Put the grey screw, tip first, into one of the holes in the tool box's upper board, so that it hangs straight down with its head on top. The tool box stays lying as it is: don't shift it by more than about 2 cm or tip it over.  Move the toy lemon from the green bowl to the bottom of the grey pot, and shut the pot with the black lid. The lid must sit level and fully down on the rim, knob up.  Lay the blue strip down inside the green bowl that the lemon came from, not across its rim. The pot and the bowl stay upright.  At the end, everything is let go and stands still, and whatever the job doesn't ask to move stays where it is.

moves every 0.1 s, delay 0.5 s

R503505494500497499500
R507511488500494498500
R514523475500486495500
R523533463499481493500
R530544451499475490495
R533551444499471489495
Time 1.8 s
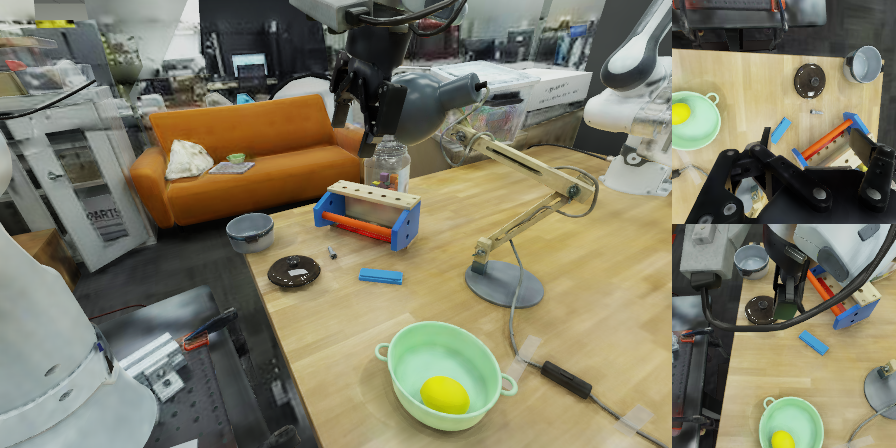C530 R504533366472595517460472587088e423433299

R535554441499469489493
R535555440499467489500
R535554441500467488500
R535555441500467488500
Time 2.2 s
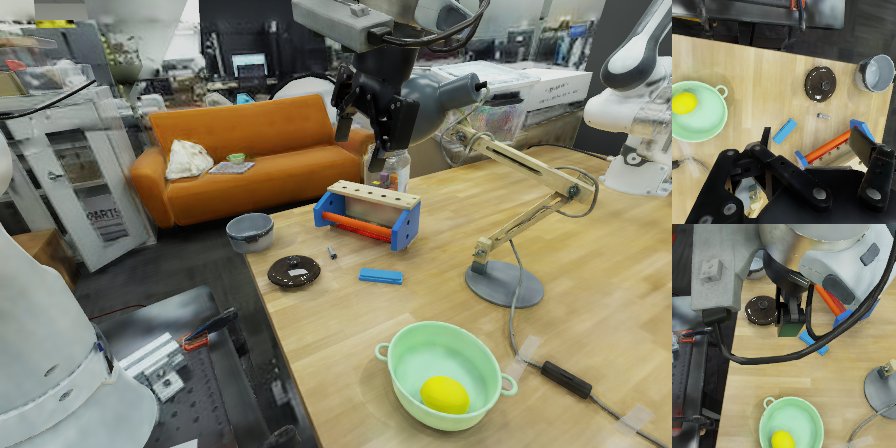C530 R507538360474596514448474581088e425433299

R533556443499468488495
R532558444499468489495
R530561449499470490495
R529565452498472490500
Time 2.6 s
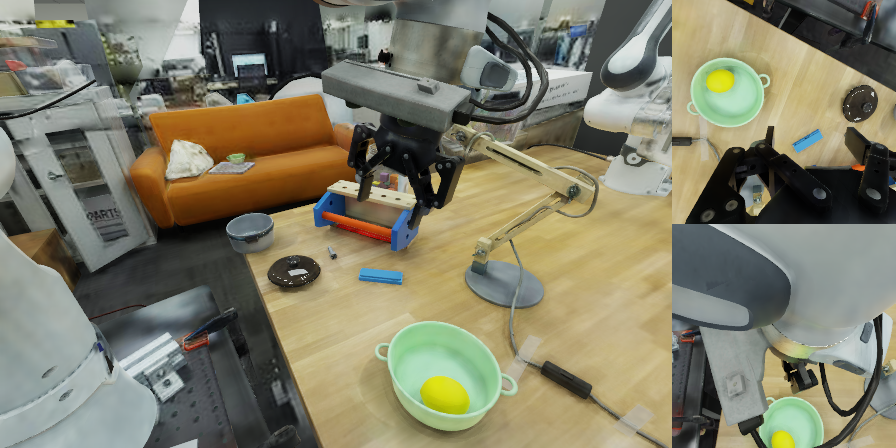C530 R517554343481598507424481562081e430433301

R524563462498478492500
R519560471499483494500
R514548483500489496500
R511537491500493497500
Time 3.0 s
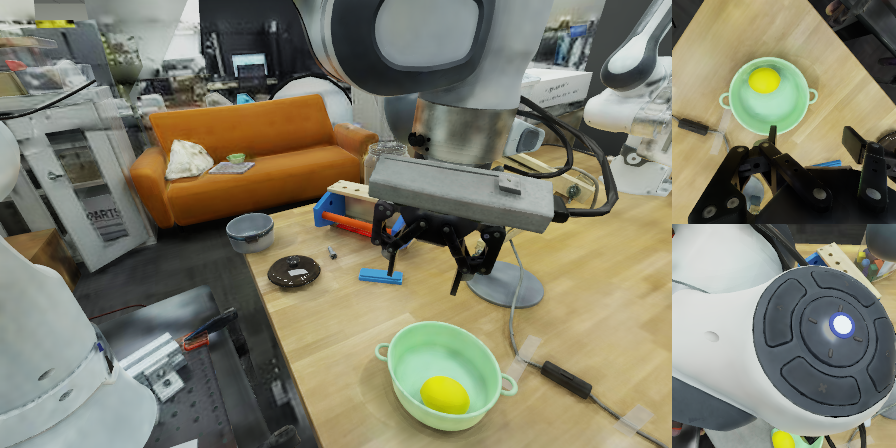C530 R526571327491600503407491535076e439435304

R510521498501496498500
R510509501501498498500
R511501502
R510498501
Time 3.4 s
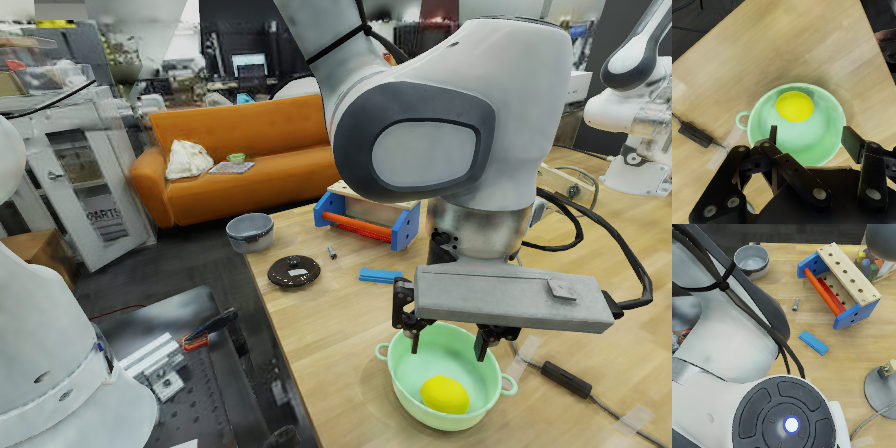C530 R532589315498600500401498514074e452439308

R509497501
R508498501
R506499500
R504499500
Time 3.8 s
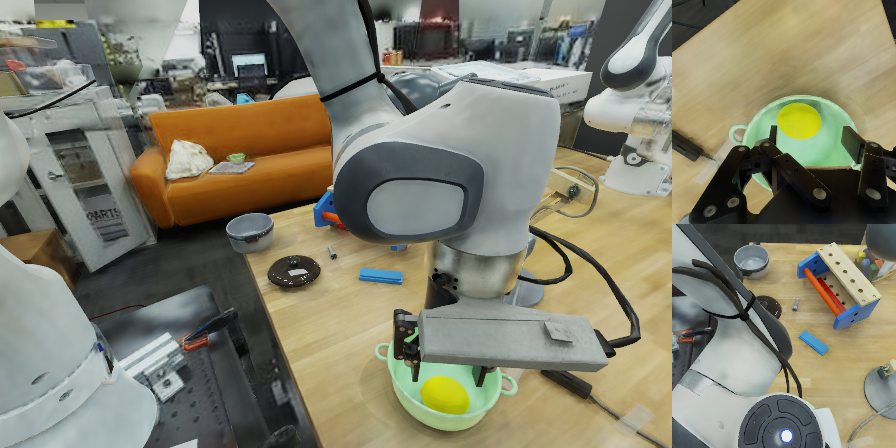C530 R532597313498600499401498510074e459442311

hold
hold
hold
hold
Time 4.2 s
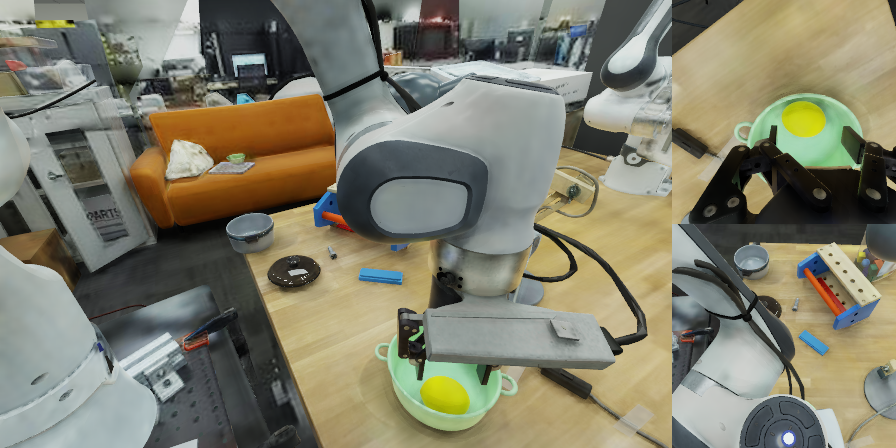C530 R534596314499600499400499510074e459443311

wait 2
R499508500
R499515501
R498522501
R498525500
R499523500
R500519500
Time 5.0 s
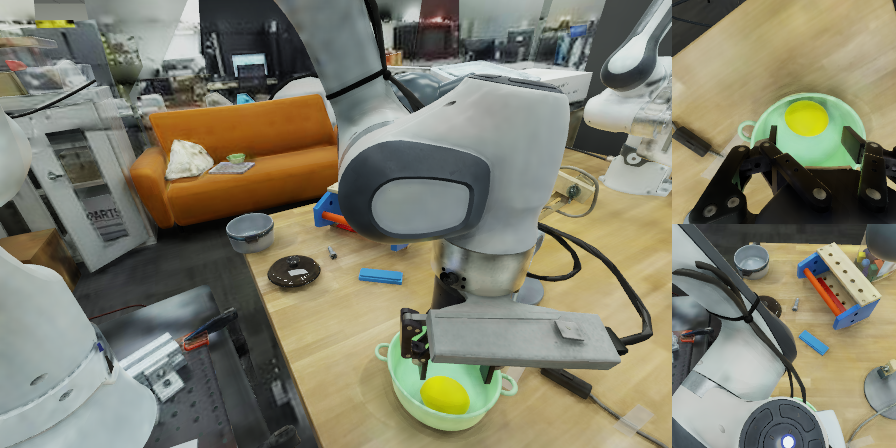C530 R534596314500600500400500510074e460443311

R501515500
R502512500
R502510500
R501507500
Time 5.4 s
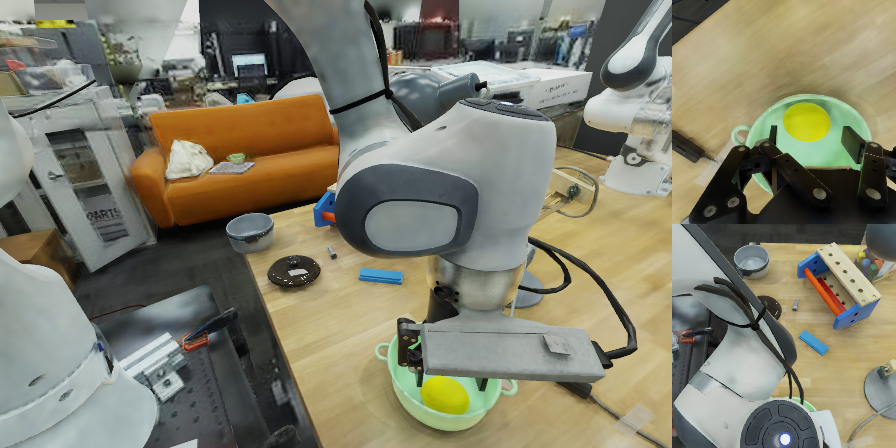C530 R533602314500600500400500510074e464445313

R501507500
R501508501
R501507501
R501505500
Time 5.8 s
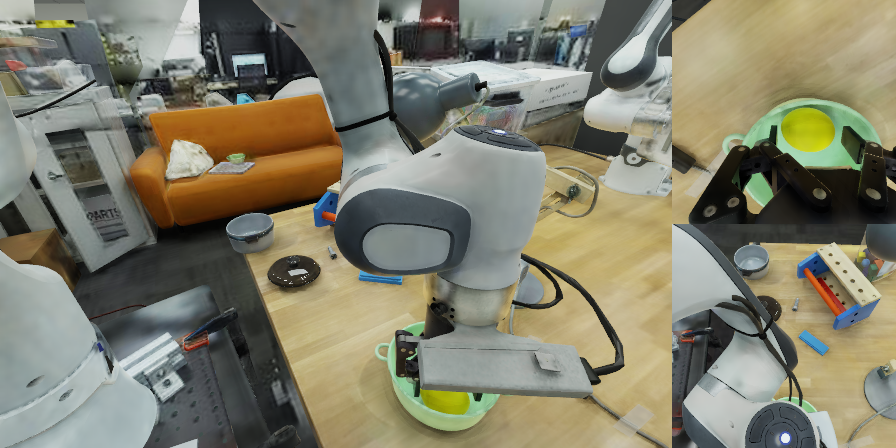C530 R533606314500600500400500510074e467448314

R501502500
hold
hold
hold
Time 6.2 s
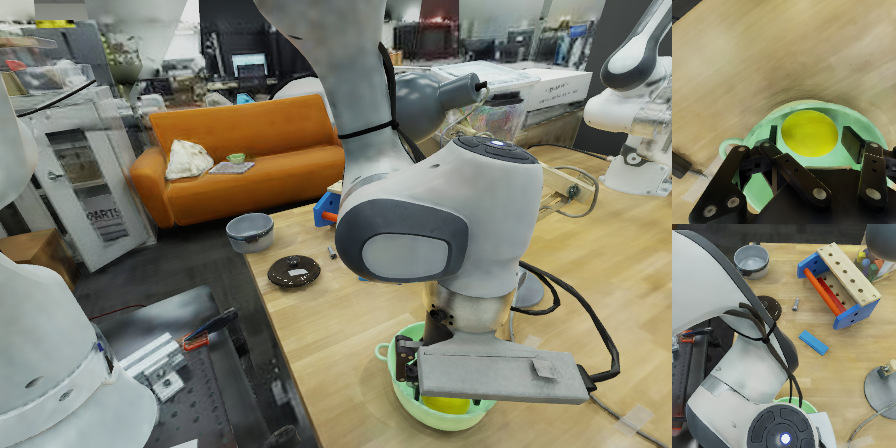C530 R533608314500600500400500510074e469449314

hold
hold
hold
R499499500500500500460
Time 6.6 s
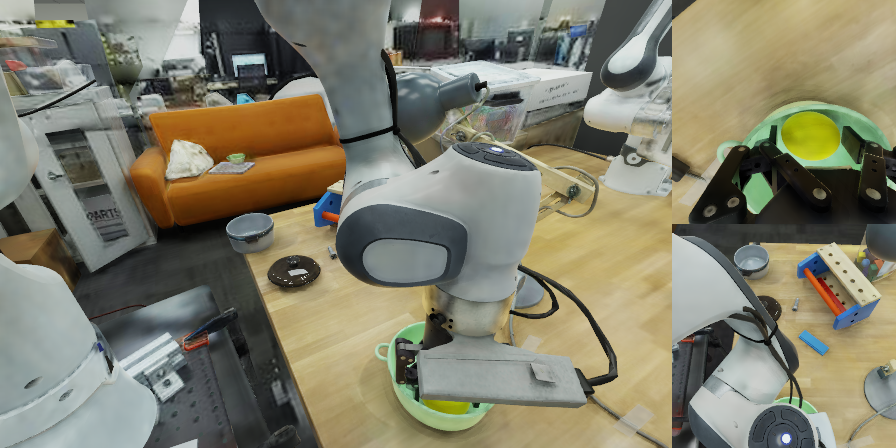C530 R533610314500600500400500510074e470450314

R499499500500500500460
R499499500500500500460
R499500500500500500460
R499500500500500500460
R499500500500500500460
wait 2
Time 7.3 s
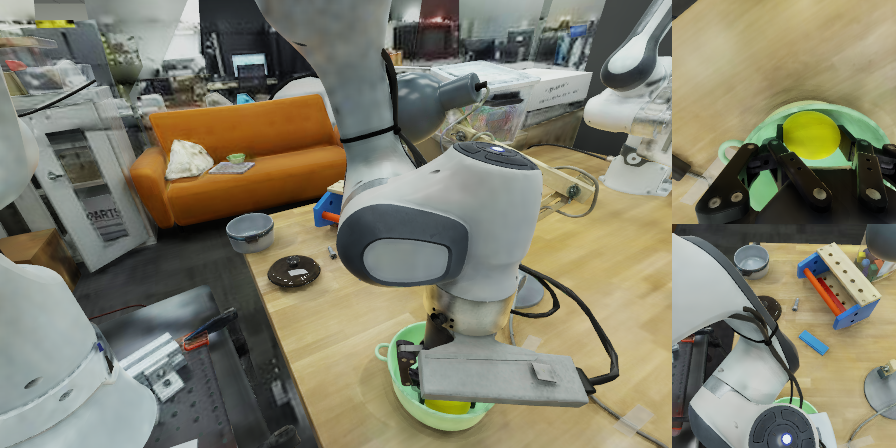C530 R534609314500600500400500510062e470450314

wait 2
R499491500
R499483500
R496462504
R492443508498500499490
R474439528495501498490
R457441548494503497490
R439455565495504498490
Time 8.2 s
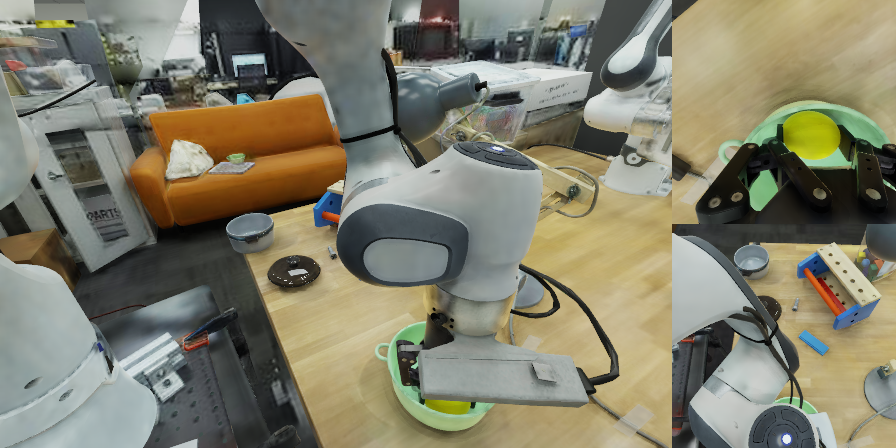C530 R534609314500600500400500510061e469449314

R431467571496505499490
R429476568497505500490
R433481564498506501490
R435484562498506501490
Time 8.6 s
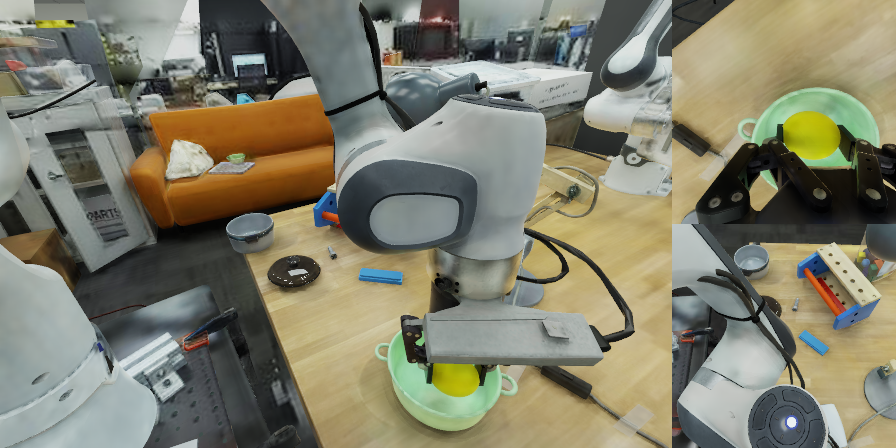C530 R534596320504600496400504509061e458443314

R438486562498506501490
R439488562498506500490
R440490562499506500490
R440492561499506501490
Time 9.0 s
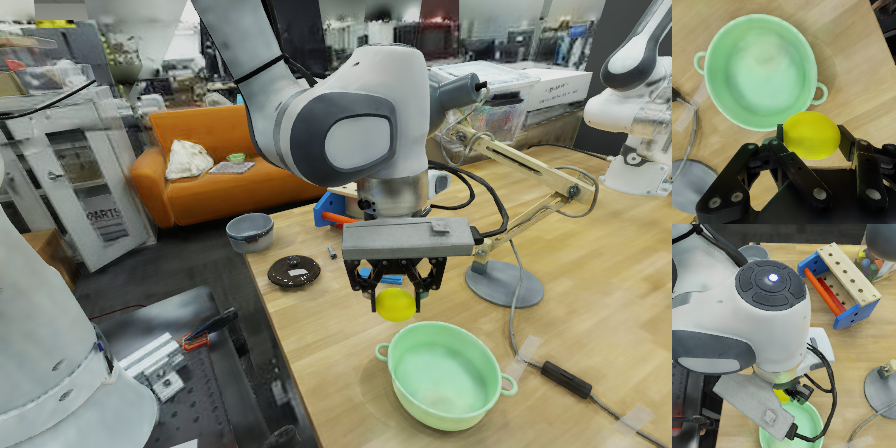C530 R515588344505600495401506512062e444437313

R440493562499507501490
R442493564499507502490
R443494567499507502490
R444496568499507502490
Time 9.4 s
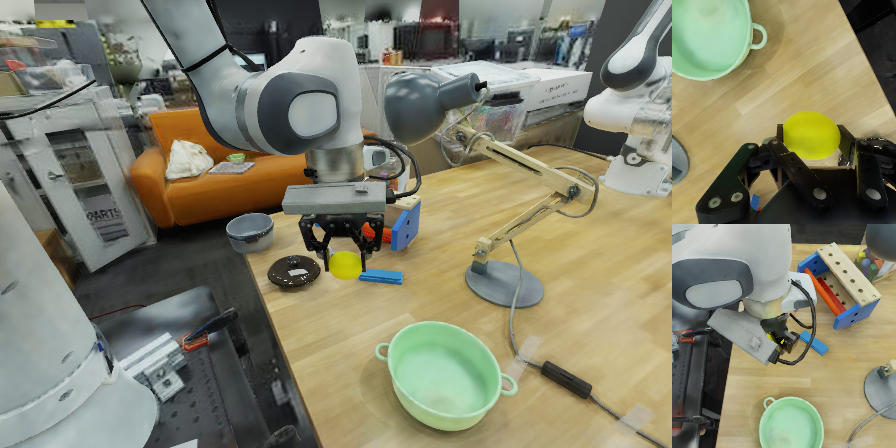C530 R499586363504600495401505515061e438435314

R445499569499508502490
R445502570499508502490
R445504570498508502490
R444507570498507502490
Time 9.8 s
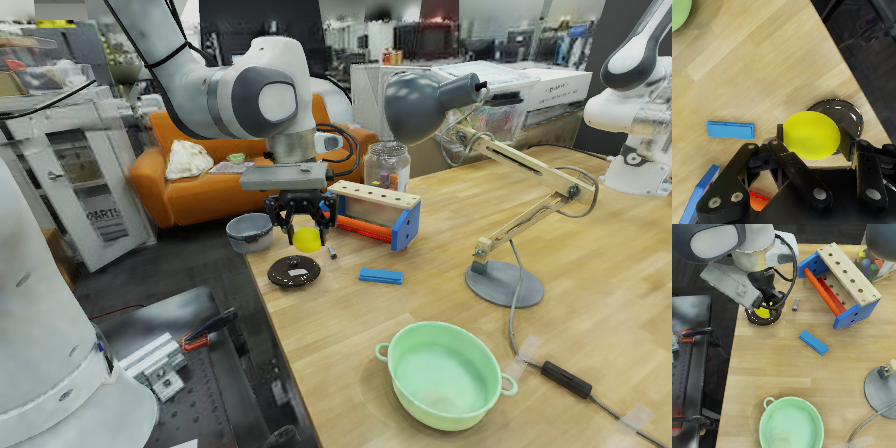C530 R480584383504600497402504519061e433435317

R444509570498507502490
R448513562498507502490
R453516555497507502490
R467520536497506501490
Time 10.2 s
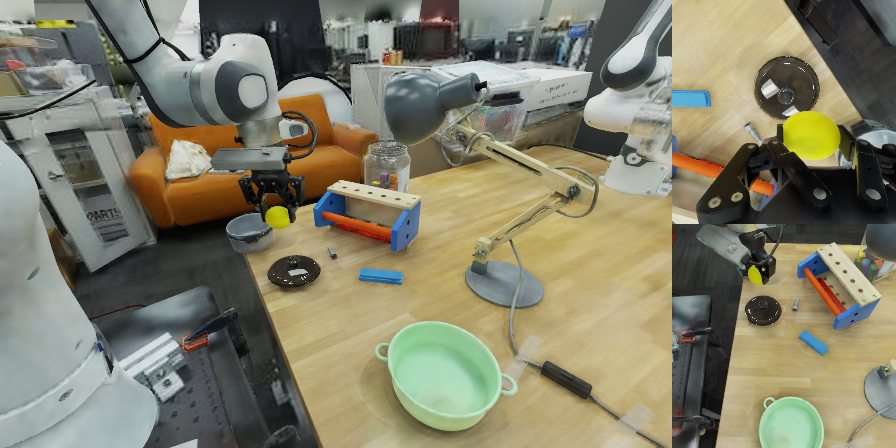C530 R460582406503600501403502523061e431437325

R479522521496505500490
R491517508496504499490
R499511503497503499490
R503505502498502498490
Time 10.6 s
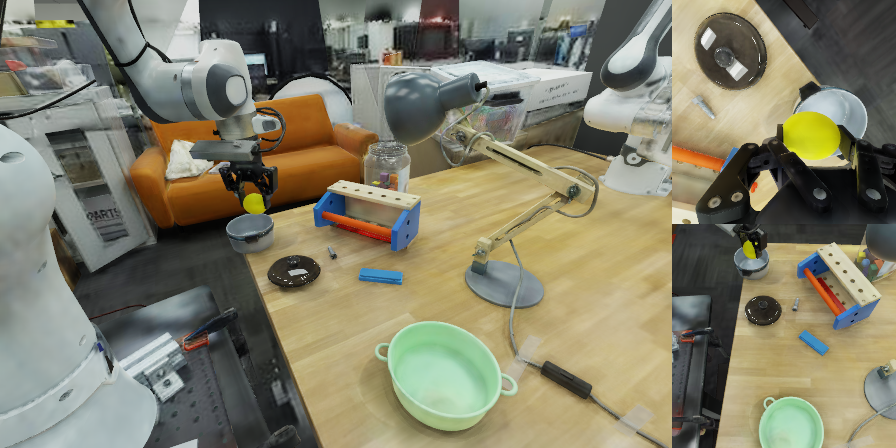C530 R445583424500600503404500527061e431441334

R504502502498502498490
R504502502498502498490
R504502501498502498490
R503502500498501498490
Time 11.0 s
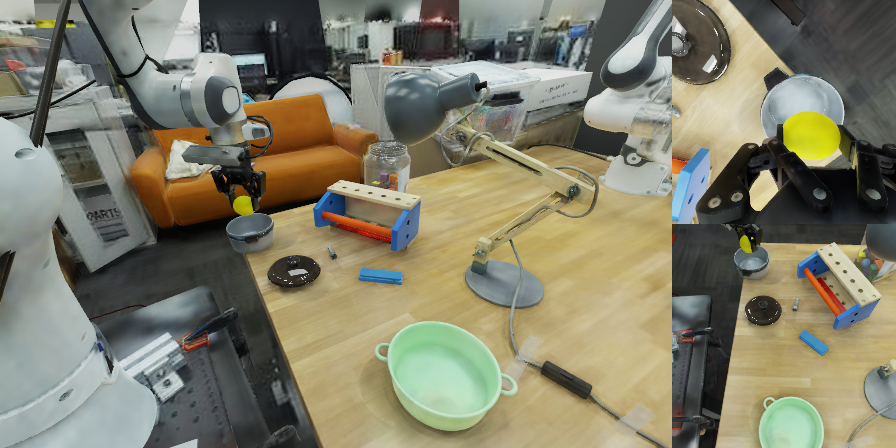C530 R436588430498600502405498530061e431445342

R503502499498501498490
R502501499
hold
hold
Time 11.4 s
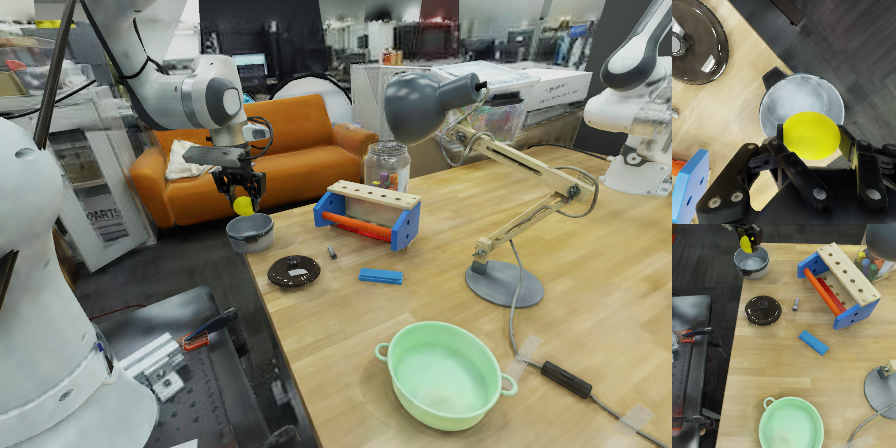C530 R437588431498600502405498531061e431445342

hold
hold
hold
hold
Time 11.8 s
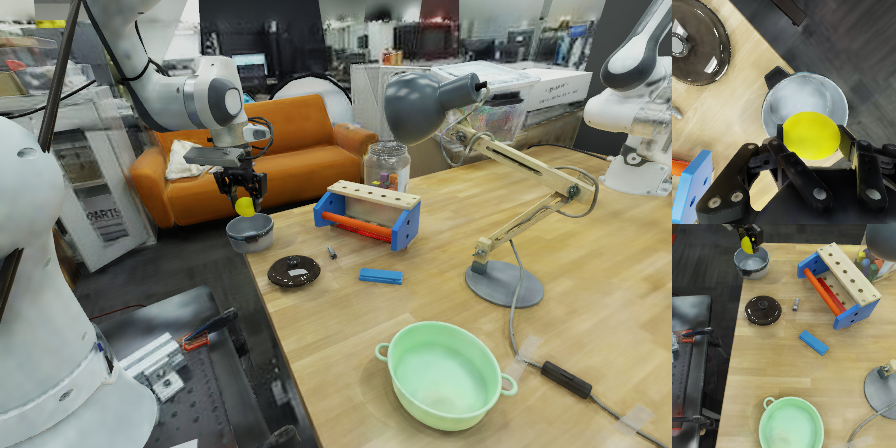C530 R437589431500600501405499532061e431446343

R499506499
R499513499
R499521499
R499528501
R499531504
R499532506
R499524506
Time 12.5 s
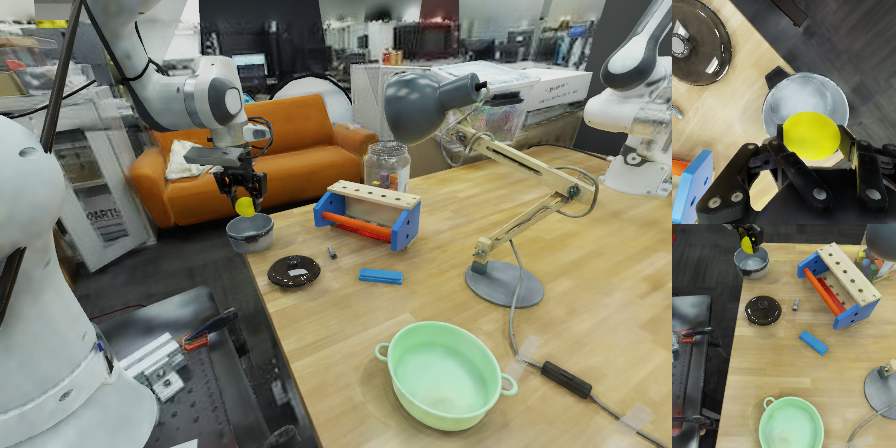C530 R437589431500600500405500532061e431446344

R499521507
R500519507
R500517507
R500513506
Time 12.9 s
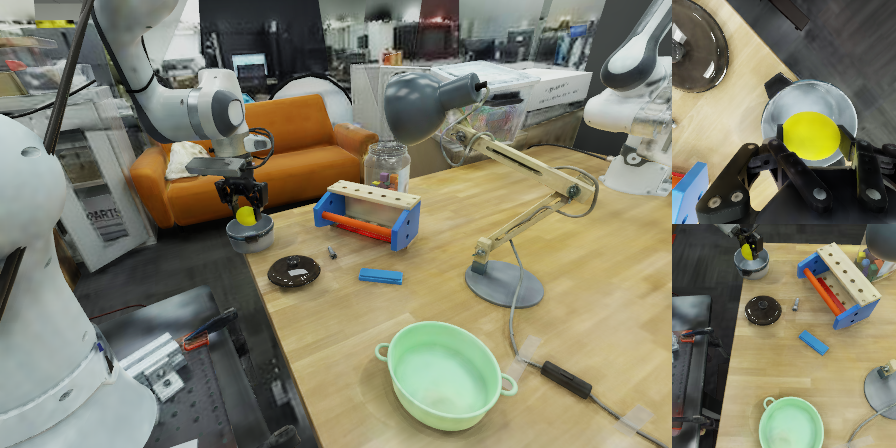C530 R437596429500600498405501532061e432449347

R499512506
R499511506
R499511506
R499510506
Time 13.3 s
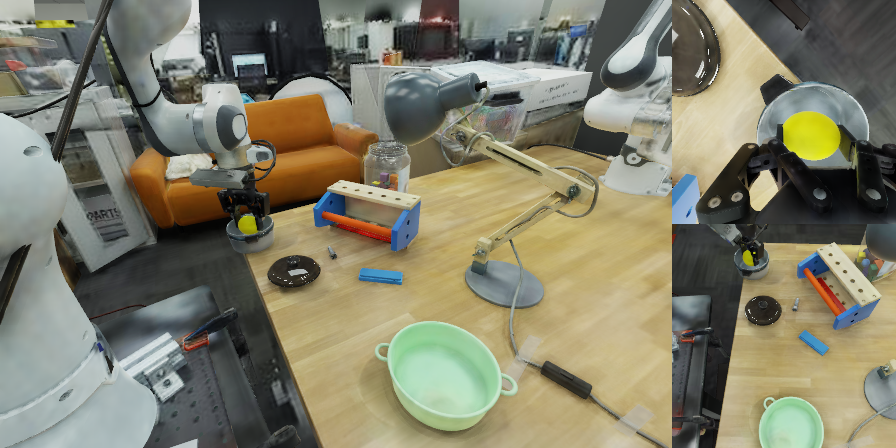C530 R437603429500600498405501532061e433452352

R500510505
R500510505
R500508505
R500506505
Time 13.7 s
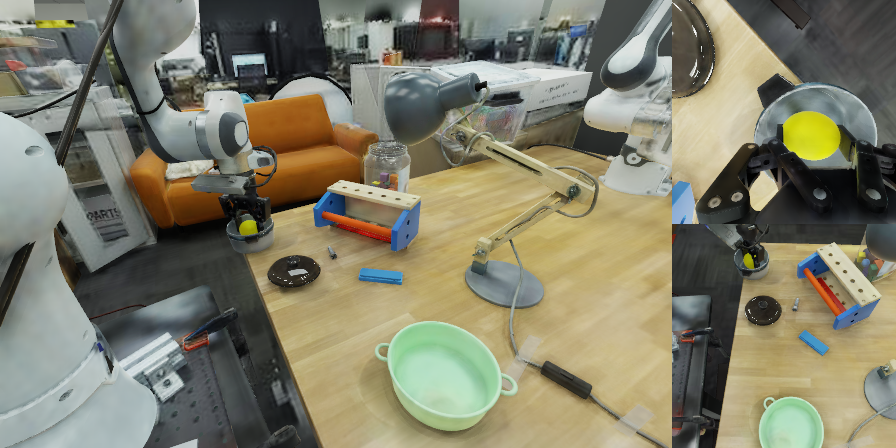C530 R437606429500600498405501532061e433454354

R499503506
R499502506
R499501504
R500501502
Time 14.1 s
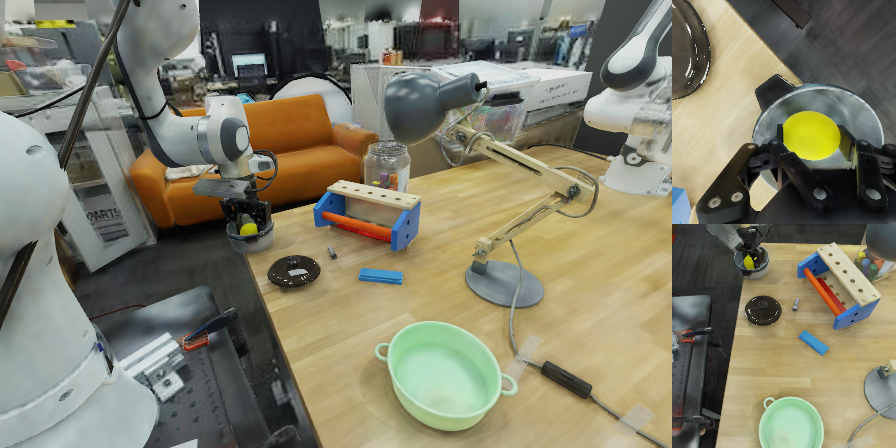C530 R437608429500600498405501532061e433455355

hold
hold
hold
hold
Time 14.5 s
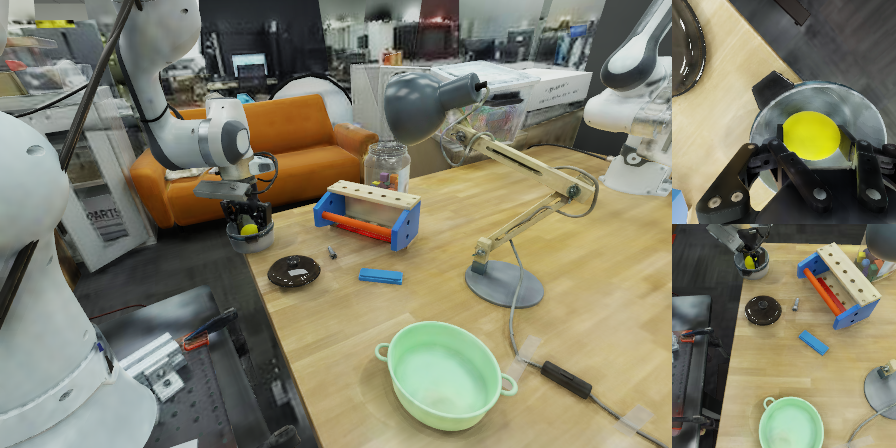C530 R437609431500600499405500532061e434456356

hold
R500500499500500500514
R500500499500500500511
R500500499500500500511
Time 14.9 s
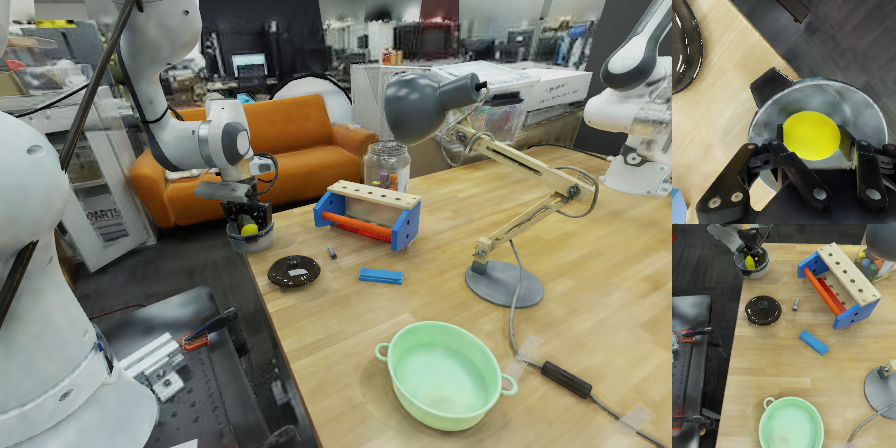C530 R437609431500600500405500532061e434456356

R500500499500500500505
hold
hold
hold
hold
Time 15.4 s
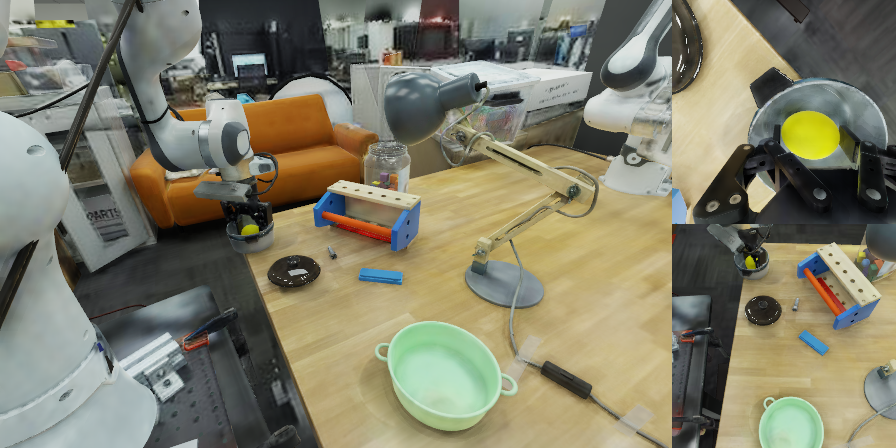C530 R437609431500600500405500532070e434456356

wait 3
R500491499
R500483499
R500462499
R500442497
R515436477
R530437456
R546455435497500502492
R554472423497499502492
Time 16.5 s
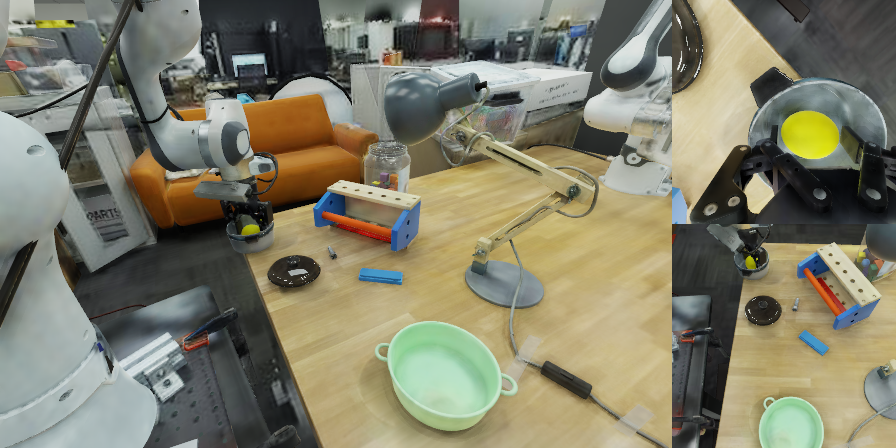C530 R437608432500600501405500532072e433455355

R555486419498499503491
R553494421499498503500
R546501433500498502495
R539507444
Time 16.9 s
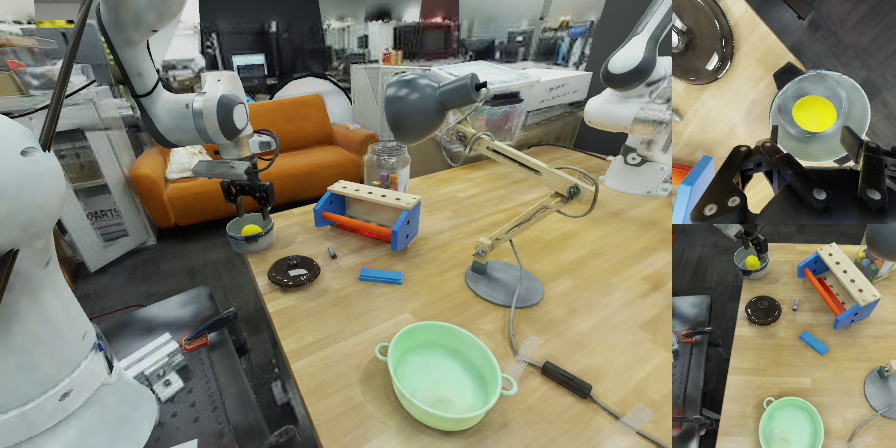C530 R445593427502600502406501533070e433447344

R524511463
R513513478
R504509490
R500505498
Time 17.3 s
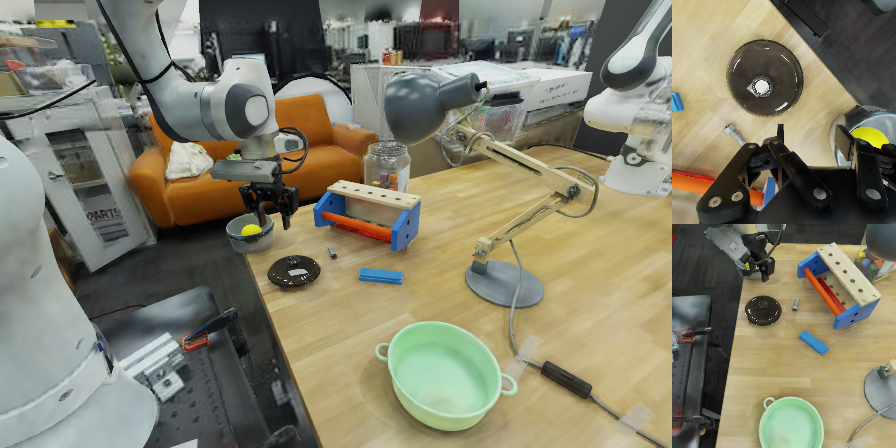C530 R462591407501600499406502533060e436441333

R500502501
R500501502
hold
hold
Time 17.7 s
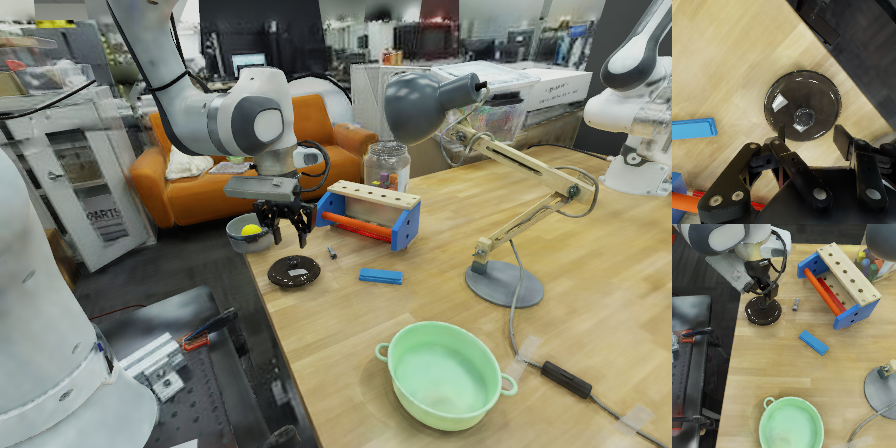C530 R471595395502600499405502533058e438440330

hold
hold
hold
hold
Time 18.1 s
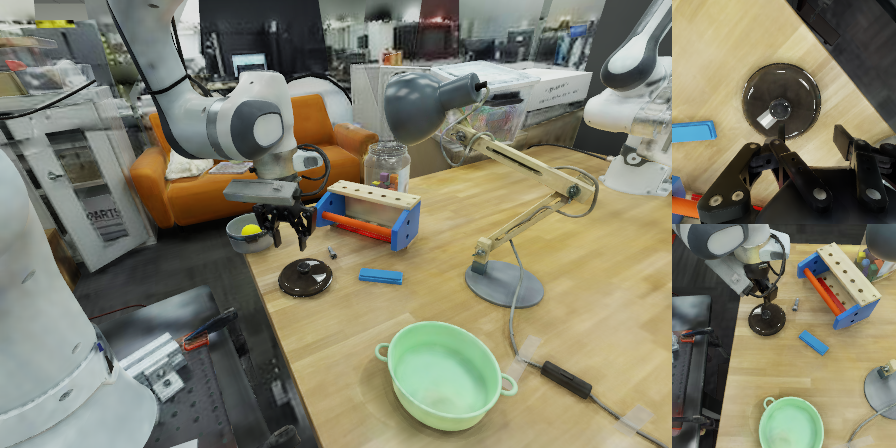C530 R470596394501600499405502532058e438440330

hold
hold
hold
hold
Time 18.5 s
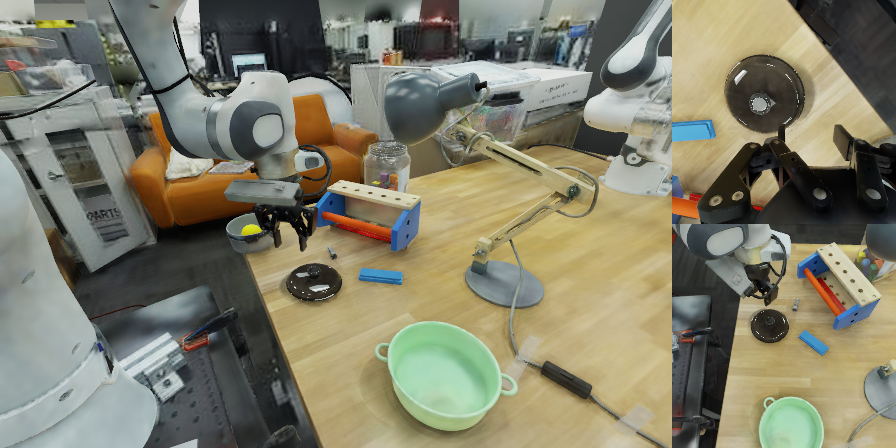C530 R470596394500600500405501531058e438440330

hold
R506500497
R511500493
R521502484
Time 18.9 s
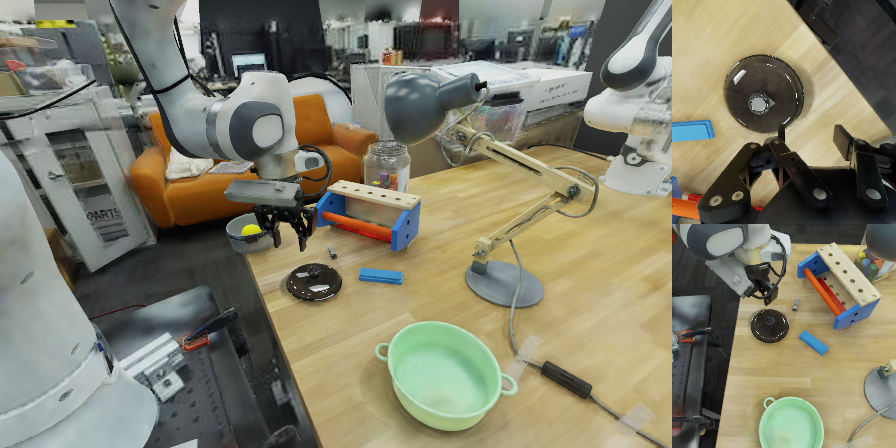C530 R470596394500600500405500531058e439440330

R529503477
R524503480
R523505479
R519507480
R514507483
R510511487
R505514491
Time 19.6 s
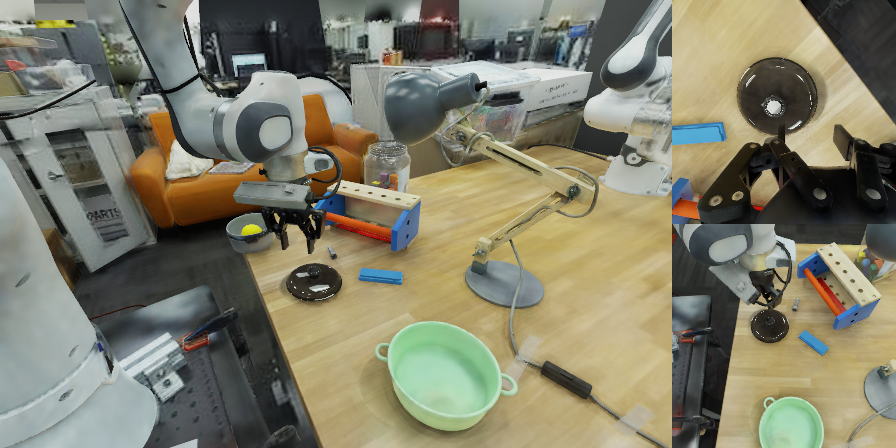C530 R476596391500600500405500531058e440440330

R502516493
R500513495
R500511496
R501509496
